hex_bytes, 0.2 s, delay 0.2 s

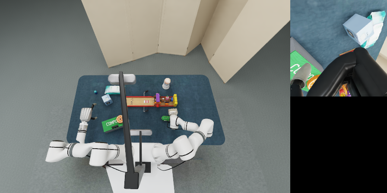R 211 1231 349, -29 89 -34, 9 38 92, 54, tips -20 89 127, -33 139 146, -32 80 87, -42 81 67, -56 83 55. L -439 1065 365, 38 81 45, 0 -49 87, 103, tips -1 69 141, 8 164 142, 18 80 84, 35 78 77, 50 82 63. Camera 1260, -2 90 43, 100 2 0

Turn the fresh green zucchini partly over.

7F17F36E77F480380065C800800800800800800800800800800800800800800800800800800800800800000800800800800800800800800800800800800800800800
